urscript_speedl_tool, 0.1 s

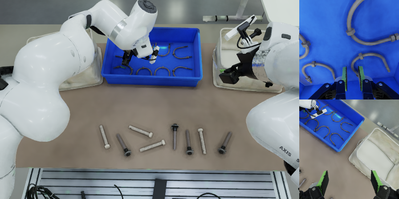R 242 562 441, -14 75 64, 81 -28 51, 86. L -128 831 658, -30 95 6, -22 -1 -98, 25. Camera 853, -2 87 49, 100 2 0

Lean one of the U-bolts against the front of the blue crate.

speedl(in_tool([0.000, 0.000, 0.000, 0.00, 0.00, 0.00]), a=5) # right
rq_move(0) # right
speedl(in_tool([0.003, -0.006, 0.015, 0.03, -0.02, -0.02]), a=5) # left
rq_move(255) # left
